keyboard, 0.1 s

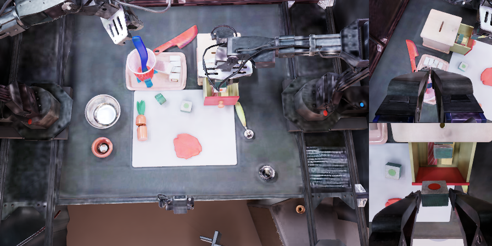R 117 901 346, -2 100 2, 100 2 5, 35. L -114 723 438, 58 78 23, 36 0 -93, 0. Camera 1070, 1 97 24, 100 -1 0

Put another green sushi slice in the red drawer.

R> d1 f3 x11
